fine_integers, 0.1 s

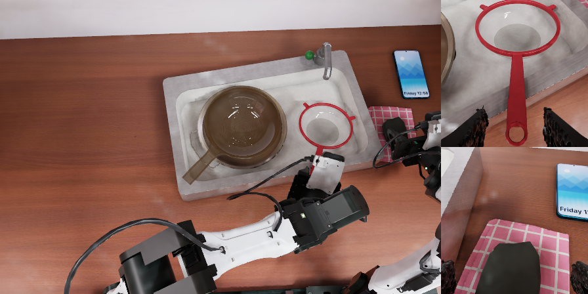R 389 -437 72, 89 15 -43, 17 -99 0, 81. L 264 -182 122, 74 -29 -61, -36 -93 1, 38. Camera 19 34 909, 38 -1 -93, -4 -100 -1
38888,-43739,7180,-25742,-2142,-16261,8061,26450,-18246,12167,26348,-4827,12957,3817

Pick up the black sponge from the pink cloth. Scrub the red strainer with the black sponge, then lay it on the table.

39712,-43557,5168,-25867,-2003,-16108,7816,26658,-18363,9644,26547,-4924,12886,3722
